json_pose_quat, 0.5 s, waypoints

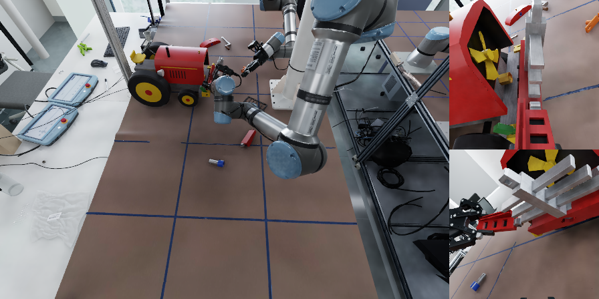R 302 -8 143, 67 66 -34, 33 -67 -66, 25. L 472 177 190, 24 -69 -68, -92 7 -39, 40. Camera 375 1114 1009, 2 -56 -83, -100 -3 0
{"right": {"position": [0.302, -0.008, 0.143], "rotation": [0.405, -0.819, 0.002, -0.406], "gripper": 0.025}, "left": {"position": [0.472, 0.177, 0.190], "rotation": [0.131, 0.569, -0.718, 0.378], "gripper": 0.040}}

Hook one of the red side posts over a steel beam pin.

{"right": {"position": [0.301, -0.008, 0.142], "rotation": [0.408, -0.819, 0.006, -0.403], "gripper": 0.024}, "left": {"position": [0.476, 0.175, 0.182], "rotation": [0.130, 0.569, -0.719, 0.379], "gripper": 0.000}}
